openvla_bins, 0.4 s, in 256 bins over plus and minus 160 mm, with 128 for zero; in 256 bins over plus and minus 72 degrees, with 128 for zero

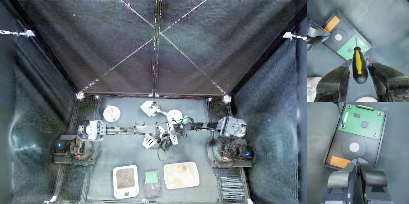R 66 255 1226, -55 48 69, -22 -88 43, 0. L -5 246 1099, -3 48 88, -68 63 -37, 21. Camera 1242, 2 -45 -89

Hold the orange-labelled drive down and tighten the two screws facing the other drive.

128 128 128 128 128 128 0 128 127 129 126 164 203 1
